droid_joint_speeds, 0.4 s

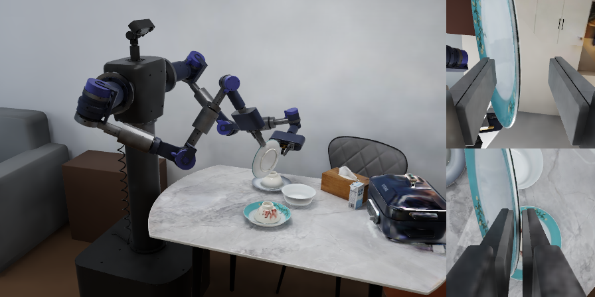R joints 156 -98 -107 -81 8 115 -16, 553 -11 307, 47 19 -86, 75 -59 29, 5. L joints 39 92 -111 -56 -68 94 -108, 607 116 230, -3 -99 -12, 100 -2 -9, 35. Camera 983 -1675 907, -32 88 -34, 94 34 0

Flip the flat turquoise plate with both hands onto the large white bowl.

[0.00, -0.01, 0.01, 0.00, -0.02, 0.00, -0.01, 1.00, 0.01, 0.01, 0.01, 0.00, 0.00, -0.01, 0.00, 1.00]
